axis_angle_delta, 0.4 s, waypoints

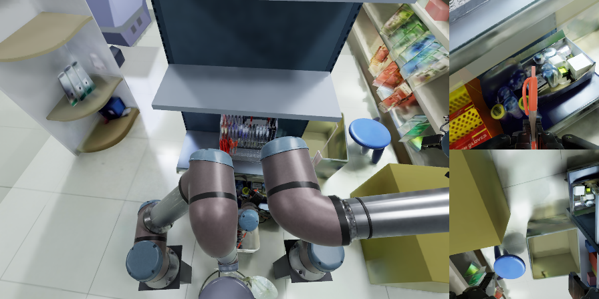R 243 -661 432, 43 -21 -88, 42 91 -1, 87. L 302 -100 -75, 58 -12 -80, -57 -76 -30, 8. Camera -102 23 998, 57 -1 -82, -4 -100 -2

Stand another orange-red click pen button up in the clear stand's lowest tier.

right position: 0.0 0.0 0.0; gripper: 8.8
left position: 3.4 3.0 18.9; rotation: -0.76 -0.50 0.41 37.3; gripper: 0.0
